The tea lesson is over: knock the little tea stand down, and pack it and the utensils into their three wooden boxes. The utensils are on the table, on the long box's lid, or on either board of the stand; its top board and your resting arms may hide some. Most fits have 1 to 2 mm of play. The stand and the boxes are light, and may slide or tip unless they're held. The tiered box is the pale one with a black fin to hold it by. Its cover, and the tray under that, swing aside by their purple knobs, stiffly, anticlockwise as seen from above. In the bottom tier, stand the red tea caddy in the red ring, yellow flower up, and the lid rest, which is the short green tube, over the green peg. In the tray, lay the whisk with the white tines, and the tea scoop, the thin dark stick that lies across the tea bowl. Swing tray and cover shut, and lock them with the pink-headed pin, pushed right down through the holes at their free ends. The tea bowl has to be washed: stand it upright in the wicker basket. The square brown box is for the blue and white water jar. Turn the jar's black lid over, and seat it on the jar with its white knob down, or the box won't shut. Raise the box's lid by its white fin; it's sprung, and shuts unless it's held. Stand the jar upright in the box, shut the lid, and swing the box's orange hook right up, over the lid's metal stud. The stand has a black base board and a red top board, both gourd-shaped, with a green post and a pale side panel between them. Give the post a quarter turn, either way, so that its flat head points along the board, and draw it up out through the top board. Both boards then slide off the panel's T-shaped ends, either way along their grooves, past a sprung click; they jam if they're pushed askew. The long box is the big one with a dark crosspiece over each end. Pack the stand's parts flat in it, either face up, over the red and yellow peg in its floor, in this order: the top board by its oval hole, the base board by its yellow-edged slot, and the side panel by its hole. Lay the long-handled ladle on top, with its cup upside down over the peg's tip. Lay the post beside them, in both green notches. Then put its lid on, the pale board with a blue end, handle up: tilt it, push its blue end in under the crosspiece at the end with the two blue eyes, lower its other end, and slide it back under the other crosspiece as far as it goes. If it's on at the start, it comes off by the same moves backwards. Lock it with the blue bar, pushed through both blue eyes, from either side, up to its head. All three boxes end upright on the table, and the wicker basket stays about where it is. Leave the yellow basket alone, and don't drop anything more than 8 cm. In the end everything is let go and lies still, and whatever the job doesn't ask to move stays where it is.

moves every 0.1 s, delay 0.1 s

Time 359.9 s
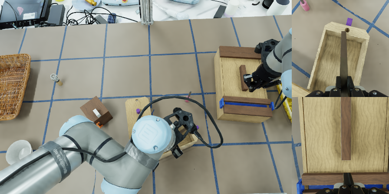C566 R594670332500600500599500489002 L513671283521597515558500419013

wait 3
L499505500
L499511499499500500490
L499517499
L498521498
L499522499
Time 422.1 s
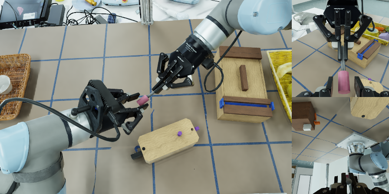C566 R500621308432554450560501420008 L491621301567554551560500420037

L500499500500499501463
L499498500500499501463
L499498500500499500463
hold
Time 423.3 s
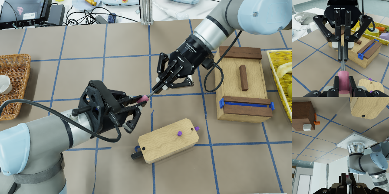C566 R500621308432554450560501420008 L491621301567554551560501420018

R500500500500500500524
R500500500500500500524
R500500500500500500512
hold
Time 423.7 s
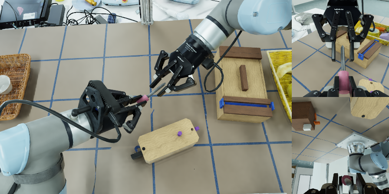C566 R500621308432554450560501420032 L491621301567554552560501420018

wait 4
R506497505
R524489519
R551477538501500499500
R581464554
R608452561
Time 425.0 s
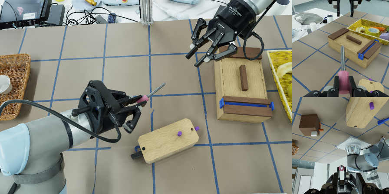C566 R528608325432555451560501420032 L491621301567554551560501420018

R587462518
R561473510
R537484505
R520492502
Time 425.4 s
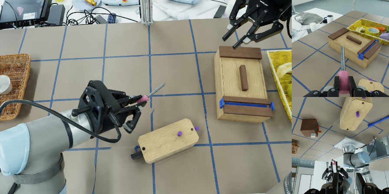C566 R549598331432554450560501420032 L491621301567554551560501420018

R510497501
R505499501
R502500501
hold
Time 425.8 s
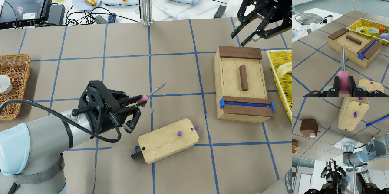C566 R552597331432554450560501420032 L491621301567554551560501420018

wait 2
L501500501498500500490
L503501504495499499490
L507504507489498498490
L512507511482497497490
L517511515475495496490
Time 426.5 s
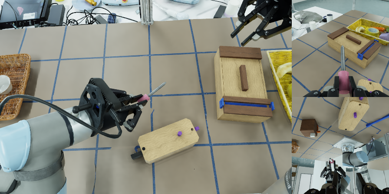C566 R552597331432554450560501420032 L491621302567555550561498421018

L523514518468493496490
L529518520461491497490
L534522519455489498490
L539526518450487500490
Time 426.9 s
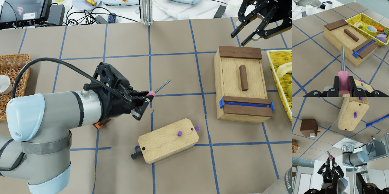C566 R553597331432554450560501420032 L496624306567564538564476427018

L542529514447485502490
L545532509445483506490
L547534503443482509490
L549536497443481513490
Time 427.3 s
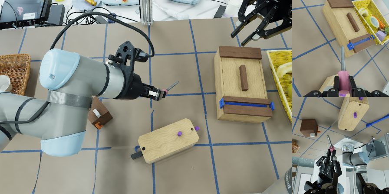C566 R553597331432554450560501420032 L506631310563576515572450452018

L549536491444480517490
L548536485445480521490
L546535479448480524490
L543533475451481527490
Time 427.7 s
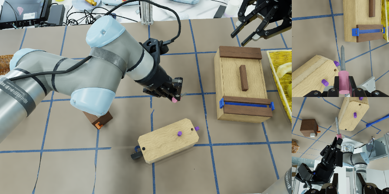C566 R553597331432554450560501420032 L518639309553583486583445490018

L539530471455483528490
L535527470459484529490
L530523469464486528490
L525520471469488527490
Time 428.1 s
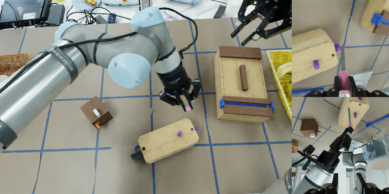C566 R553597331432554450560501420032 L528647303539583460592467521018

L521516473475491524490
L516513478480493520490
L511509483486495515490
L507506489491497510490
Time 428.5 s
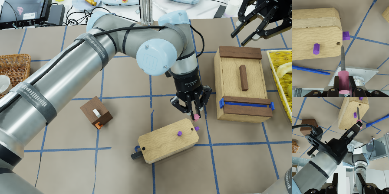C566 R553597331432554450560501420032 L533651297527579444594492534018

L504504493495498506490
L502502496497499503490
L501501498
hold
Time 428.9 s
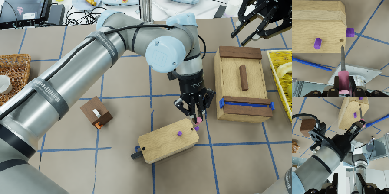C566 R553597331432554450560501420032 L535652295523577440593500536018

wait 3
L499503500
L499506500
L499510500
L499514500
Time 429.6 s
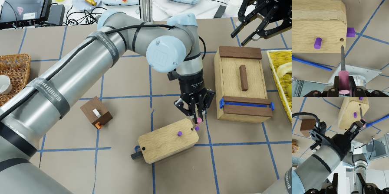C566 R553597331432554450560501420032 L535652295523577440593500536018

L499516500
L500517500
L500517500
L500517500
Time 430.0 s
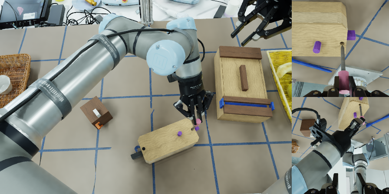C566 R553597331432554450560501420032 L535656295523577440593500536018

L499517500
L499517500
L499517500
L499518500
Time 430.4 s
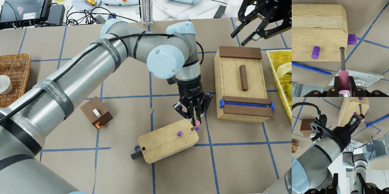C566 R553597331432554450560501420032 L535659295523577440593500536018

L499514501
L499514501
L500514501
L499514501
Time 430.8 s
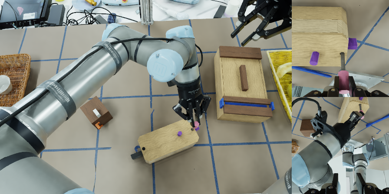C566 R553597331432554450560501420032 L535663295523577440593501536018

L499514500
L499514500
L499513500
L499512500
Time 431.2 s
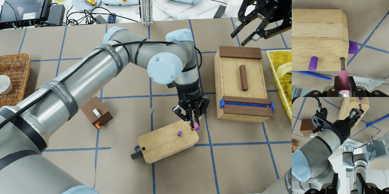C566 R553597331432554450560501420032 L535666295523577440593501536018

L499511501
L499510501
L499509501
L499508501
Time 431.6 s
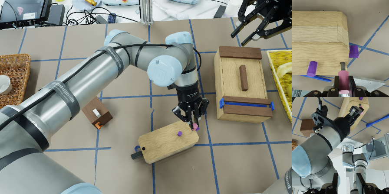C566 R553597331432554450560501420032 L535669295523577440593501536018

L499507501
L499507501
L499506500
L499506500
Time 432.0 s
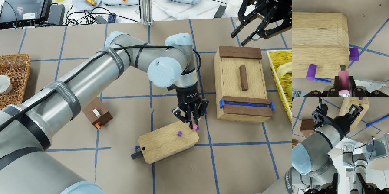C566 R553597331432554450560501420032 L535670295523577440593501536018

L500506500
L500505501
L500505501
L499505501
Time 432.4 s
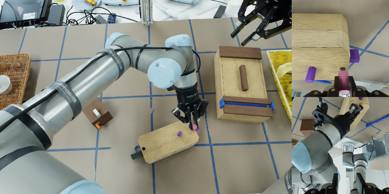C566 R553597331432554450560501420032 L535671295523577440593501536018

L499505501
L499505500
L499505500
L499505500
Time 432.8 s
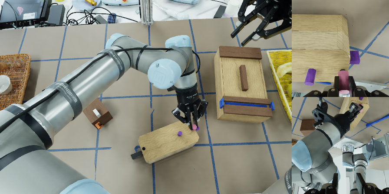C566 R553597331432554450560501420032 L535672295523577440593501536018

L499505500
L499504500
L499503501
L499502501
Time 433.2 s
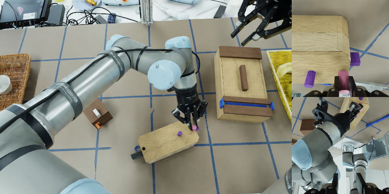C566 R553597331432554450560501420032 L535673295523577440593501536018

L499501501
L499501501
L499501501
L499501501
L499501501
L499501500500500500514
L500502500500500500513
L500502500500500500513
